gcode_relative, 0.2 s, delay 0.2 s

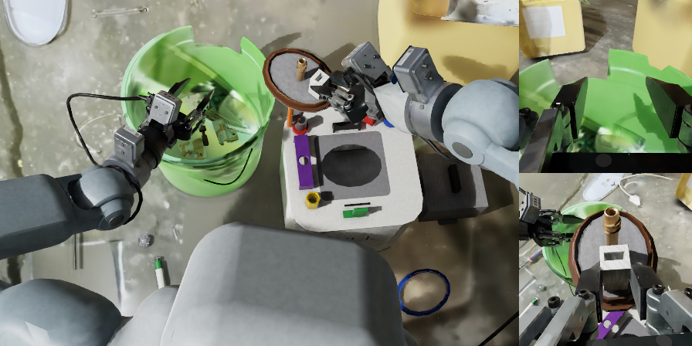R 452 -8 558, 39 66 -65, 86 -51 -1, 22. L 507 208 361, 89 -32 -33, -34 -94 1, 50. Camera -5 9 1450, 32 5 -95, 16 -99 0

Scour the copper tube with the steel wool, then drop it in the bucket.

T1 G91 G1 X0.0 Y0.0 Z0.0 A0.0 B0.0 C0.0 S0.0
T2 G91 G1 X-23.8 Y13.0 Z0.1 A0.2 B3.3 C0.5 S50.2
